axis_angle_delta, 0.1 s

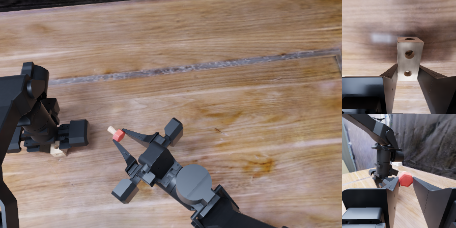R 362 76 167, 70 72 -1, 72 -70 1, 21. L 401 256 24, -17 1 -99, -1 -100 -1, 25. Camera 157 -4 766, 38 -4 -92, -11 -99 -1

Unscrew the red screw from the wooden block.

right position: 0.0 1.0 -0.3; rotation: 0.80 -0.60 -0.06 5.5; gripper: 1.1
left position: 0.2 0.0 -0.5; rotation: -0.19 -0.97 0.15 0.7; gripper: 0.0
